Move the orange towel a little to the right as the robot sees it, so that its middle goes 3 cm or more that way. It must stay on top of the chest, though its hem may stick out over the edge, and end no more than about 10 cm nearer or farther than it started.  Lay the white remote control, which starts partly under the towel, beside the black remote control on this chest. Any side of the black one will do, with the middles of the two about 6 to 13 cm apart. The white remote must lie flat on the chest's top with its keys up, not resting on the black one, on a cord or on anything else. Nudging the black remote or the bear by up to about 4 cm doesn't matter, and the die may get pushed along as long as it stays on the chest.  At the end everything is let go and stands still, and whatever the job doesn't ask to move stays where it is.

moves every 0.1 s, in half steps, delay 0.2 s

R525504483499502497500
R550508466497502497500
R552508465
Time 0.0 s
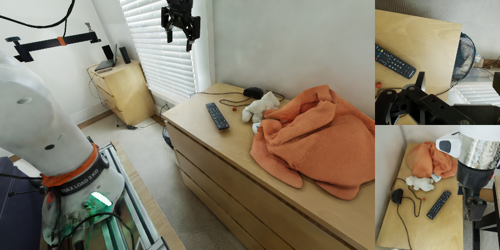C538 R486530398477595519428470562088e413439308

R569510458496502494500
R579510455496502494500
R589512450494502494500
R575510460496500494500
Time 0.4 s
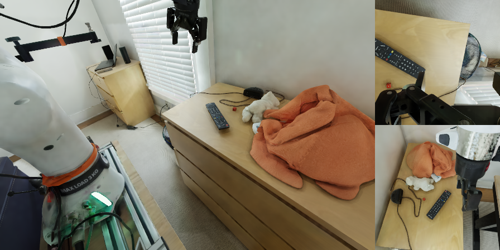C538 R493531392479596518429472564088e415439308

R578510459496500494500
R580510458494500494500
R589510450494500492500
R575508460496500492500
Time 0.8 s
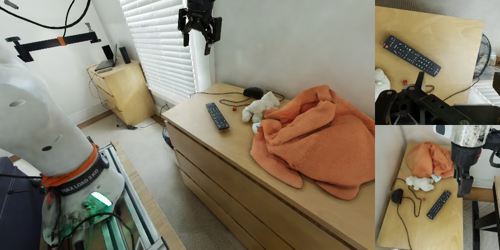C538 R503533386481597516429475566088e418439310

R578510459496500492500
R583510457494500492500
R591512451494500492500
R578508459494500494500
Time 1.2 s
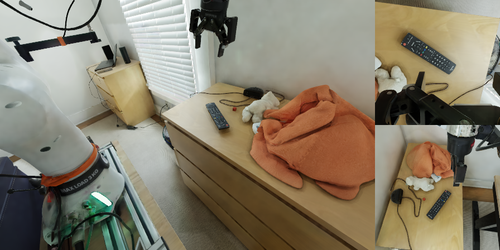C538 R512535379483598514430478568088e422439312

R580510458494500494500
R585510455494500492500
R593512450494500492500
R578510459496500492500
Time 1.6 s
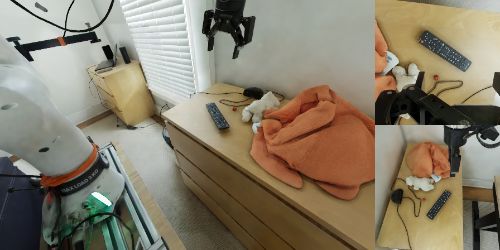C538 R522536373486598512430481569088e427440315

R581510456494500494500
R583510455494500494500
R593510450493500491500
R578510457494500492500
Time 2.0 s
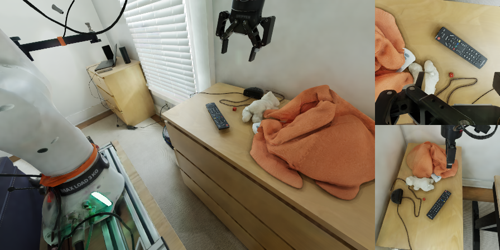C538 R532538366488599510431484571088e432441317

R581512456494500494500
R584512453494500494500
R594512448493500491500
R581508456494500492500
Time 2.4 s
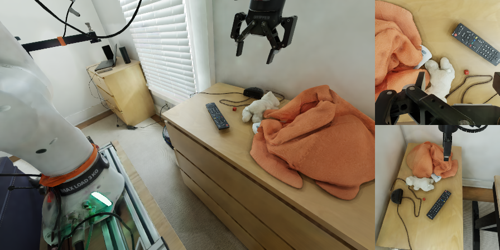C538 R542540360490599508432487572088e437443319

R581510454494500494500
R586510453494500494500
R594510448493500491500
R579510455494500494500
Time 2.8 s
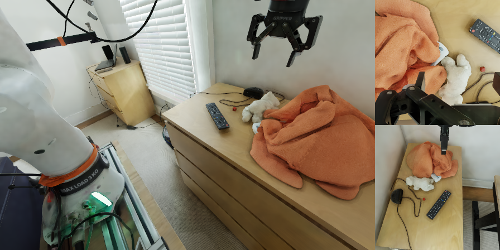C538 R552542353493600506433490573088e443445322

R581510454494500494500
R584510453494500494500
R586510453494500492500
R578508457494500494500
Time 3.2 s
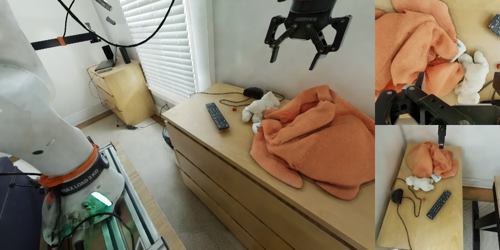C538 R562543347495600504434494575088e450448323

R572508463496500494500
R563506471496500494500
R555504477
R545502480
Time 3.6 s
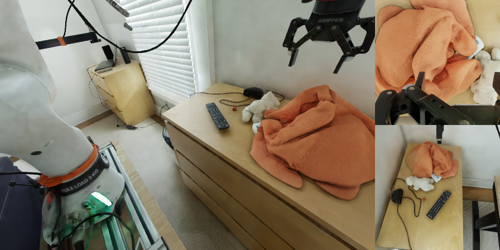C538 R570545341497600501435497576088e455451325

R540500482
R535500485
R531500485499498497500
R528500486
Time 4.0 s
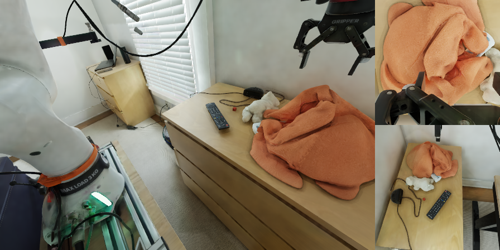C538 R575546338499600500435499576088e459454325

R527500488
R523498489
R518498491
R513498494
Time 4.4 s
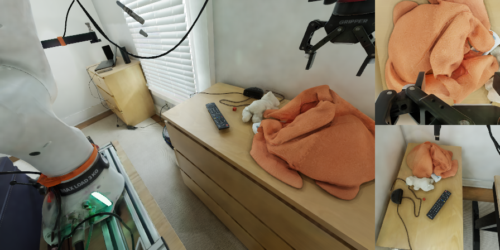C538 R578546337500600499435501576088e460455326

R510496495
R510496497
R507496498
hold
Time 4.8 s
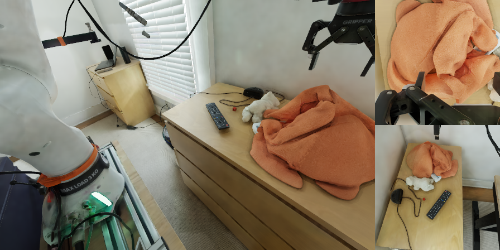C538 R579546336500600499434501576088e461455326

hold
hold
hold
hold
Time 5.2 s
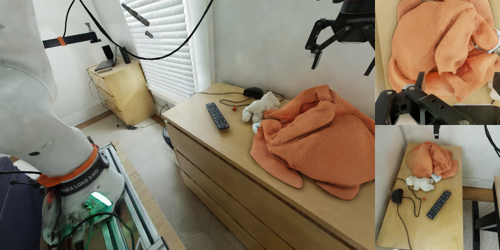C538 R580546336500600499434500575088e462456326

hold
hold
R509524505
R519548513
R528574516
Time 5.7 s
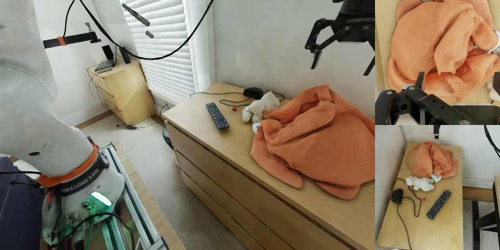C538 R580546336499600500434500575088e463457326

R538592519
R542590521
R540590520500498494500
R537584517500498494500
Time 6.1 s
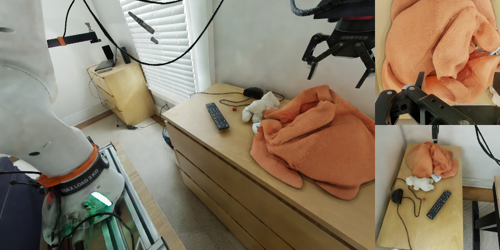C538 R581557338497600499434499576088e467461328

R530558512503498492500
R522552510503498492500
R518548508503498492500
R516546508502500494500
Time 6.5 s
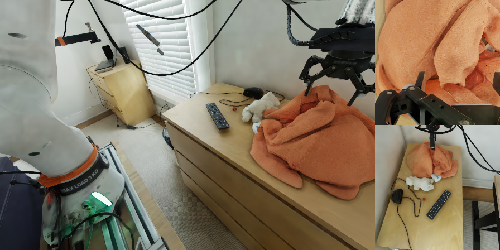C538 R584568339497600499434499575088e472466330

R512536508502500494500
R512534508502500494500
R512528508503500492500
R510526508503500492500
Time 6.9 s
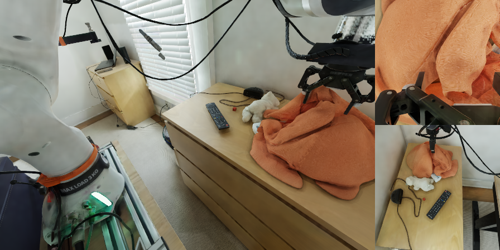C538 R585574339497600498434499575088e474468331

R510526508503500492500
R506524506502500494500
R506524506504500495500
R506524506504498495500
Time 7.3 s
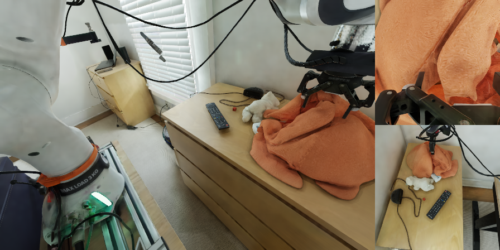C538 R585578339497600498434500575088e475470331

R506520506502498494500
R506514506503500492460
R506508508503500492460
R506506508503500492460
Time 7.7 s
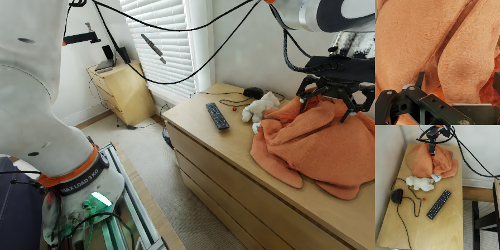C538 R585580339497600498434499575085e475471332

R504504508502500494460
R504504508502500494460
R500504506501500496460
R497502503501500498460
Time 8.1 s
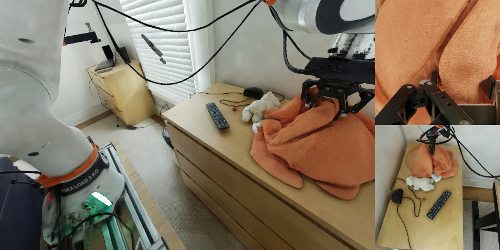C538 R586580340499600499433500575049e476471332

R496500501501500498460
R496496499500500500469
R494496498500500500478
R494494498500500500481
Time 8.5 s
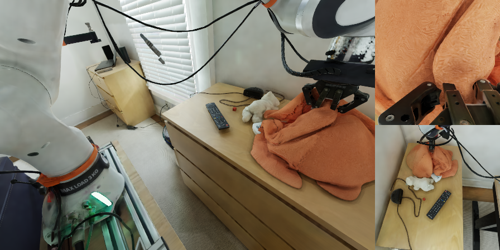C538 R587582340500600500433500575019e476471331

R494494498500500500481
R496494499500500500481
R498496499
hold
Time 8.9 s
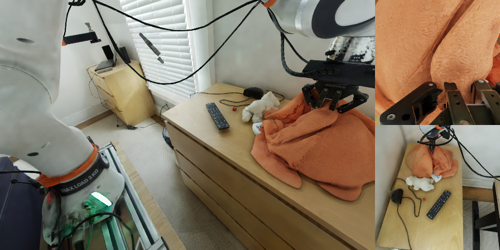C538 R586581340500600500434500575019e475470331

hold
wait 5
R503474497
R506446496500496500490
R506414494500494500490
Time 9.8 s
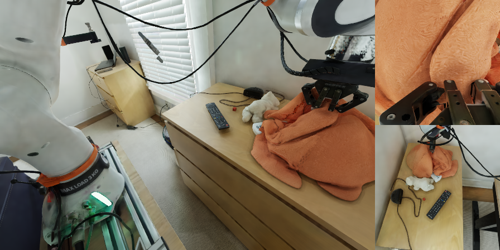C538 R586581340500600500433500575019e474469331

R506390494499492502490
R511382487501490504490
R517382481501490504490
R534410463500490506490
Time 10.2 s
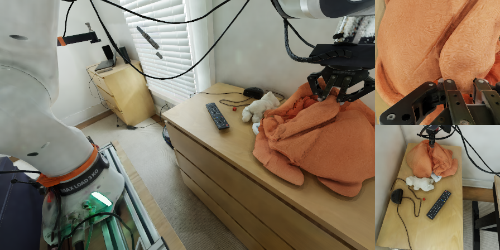C538 R588568339502600500431502573019e473467329

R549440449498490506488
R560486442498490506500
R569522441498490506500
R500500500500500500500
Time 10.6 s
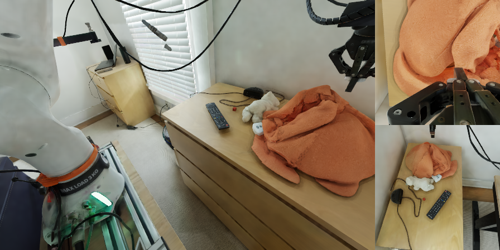C538 R593554332503600501429502570000e473465326

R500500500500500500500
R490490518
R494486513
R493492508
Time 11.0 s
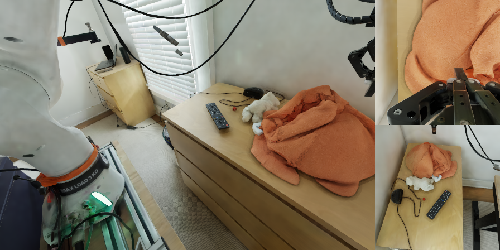C538 R596555328503600500428502569000e475468324

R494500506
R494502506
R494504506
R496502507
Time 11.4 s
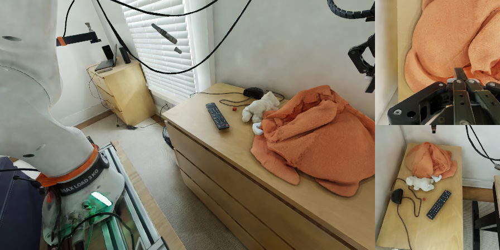C538 R595554329503600500428502569000e474467324

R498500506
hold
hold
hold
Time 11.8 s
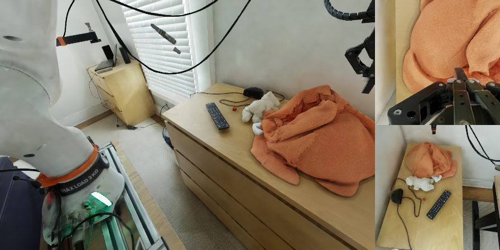C538 R595555329503600499428503569000e474467325

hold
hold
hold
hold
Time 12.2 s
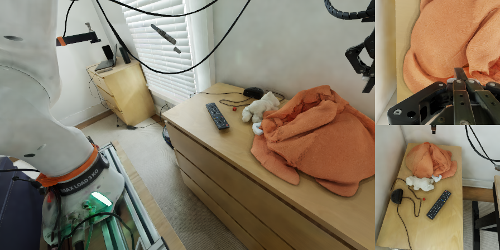C538 R595554329503600500428502570000e474467325

R494504513500504500540
R486510523499506502540
R480512533499508502540
R477514536499510502540
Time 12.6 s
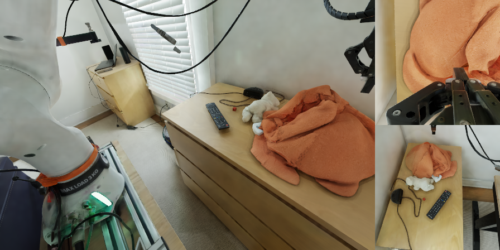C538 R594555331503600500429502571011e474467326

R478514535499510502540
R476514532499510502540
R478518528499510502540
R480522527499512502540
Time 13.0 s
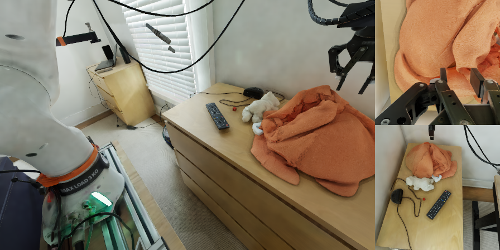C538 R591557337501600500433501574045e473466328

R482542521499508502534
R486560516499504502526
R493572508500502500518
R499572504500502500509
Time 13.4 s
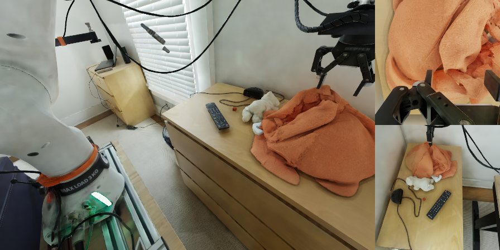C538 R588562341500600500436500577078e472466329

R506568502
R509550503
R511542504
R511536506
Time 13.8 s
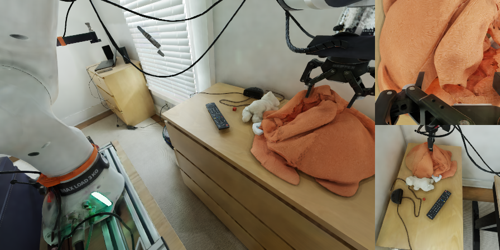C538 R586571341500600500437500578088e472467330

R511534506
R511534506
R512532508
R512532508
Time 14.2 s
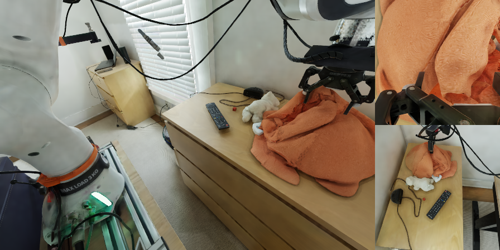C538 R586575340500600500438500578088e474468331

R512532508
R512530508
R510524508500496500460
R510518508500496500460
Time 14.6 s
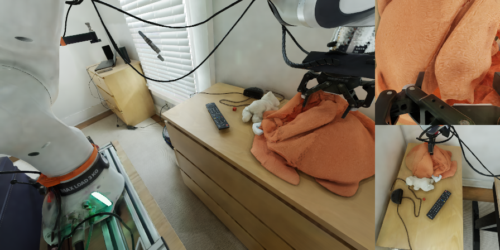C538 R586578340500600500438500578088e474469331

R511514506500496500460
R511512506501496498460
R511512506501496498460
R511510506500498500460
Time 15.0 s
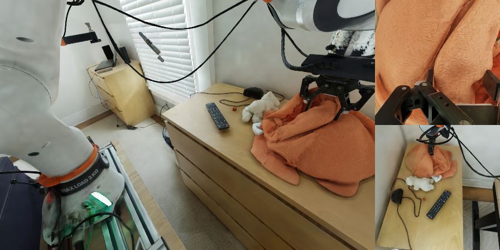C538 R586579341500600499438501578058e475470332

R508508501500498500460
R509504499500498500460
R510500497500498500469
R508496496500498500478
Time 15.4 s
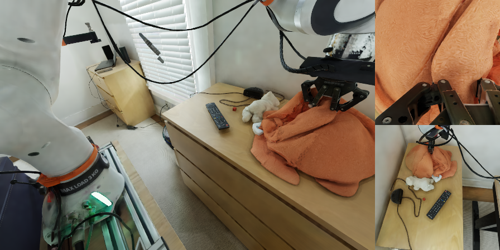C538 R587581342500600500437500578022e475471332

R505496498500498500481
R501498498499498502481
R498498499499498502481
R496500501
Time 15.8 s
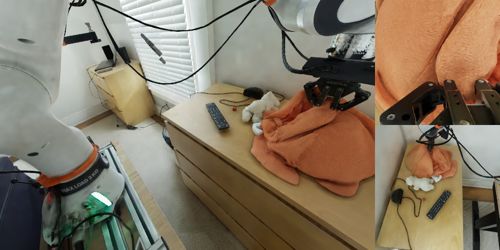C538 R588580341501600500437501578019e476471331

R494500500
R494498498
R494498498
R494498498
R496498499
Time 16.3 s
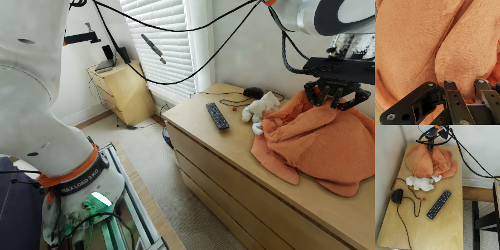C538 R588580342501600500437500577019e476471331

hold
hold
hold
R501472496
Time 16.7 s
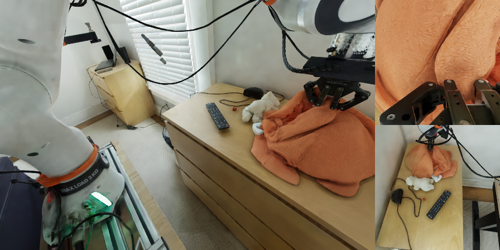C538 R588580342500600500436500577019e476471331

R502446494500496500490
R504412493
R503390492500492500490
R508380484500490500490
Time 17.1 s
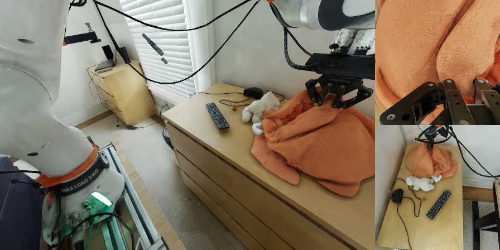C538 R589576341500600499435500576019e475470331

R515380475501490498490
R531406458501490498490
R545436444501490498490
R556478437500490500490
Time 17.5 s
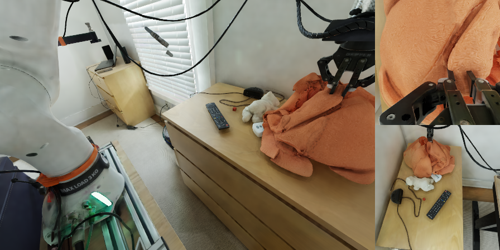C538 R591559338500600500432500573019e475468328

R565510436500490500490
R559552457500492500490
R550580477
R535566502
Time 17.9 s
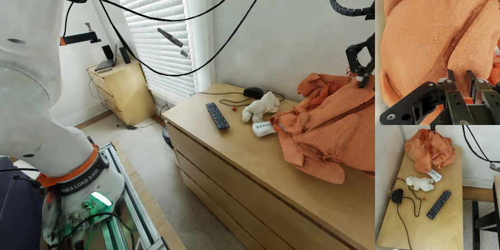C538 R597557327499600499429500570019e478472324

R527562514
R525552519504500493490
R523548520505500491490
R521538518507500492490
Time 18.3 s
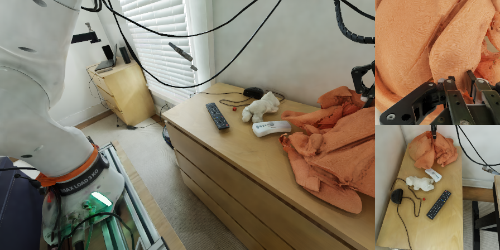C538 R599568324496600497428499569019e483478324

R518536517507500492490
R516532516507502492490
R514530513507502492490
R513526513507502492490
